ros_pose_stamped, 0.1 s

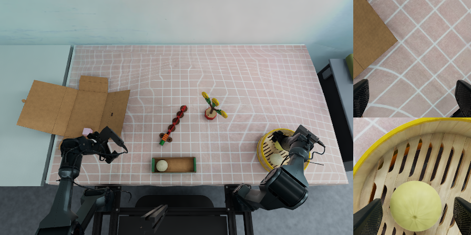R 226 -510 66, 21 -20 -96, -68 -73 0, 73. L 197 268 136, 18 -18 -97, -70 -71 0, 89. Camera 6 -21 1016, 35 0 -94, 0 -100 0
right_pose: {position: {x: 0.2260, y: -0.5104, z: 0.0663}, orientation: {x: 0.920, y: -0.364, z: 0.137, w: 0.056}}
right_gripper: {position: 0.0732}
left_pose: {position: {x: 0.1972, y: 0.2682, z: 0.1361}, orientation: {x: 0.917, y: -0.378, z: 0.121, w: 0.050}}
left_gripper: {position: 0.0894}

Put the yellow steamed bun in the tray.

right_pose: {position: {x: 0.2259, y: -0.5083, z: 0.0524}, orientation: {x: 0.921, y: -0.361, z: 0.137, w: 0.055}}
right_gripper: {position: 0.0740}
left_gripper: {position: 0.0904}
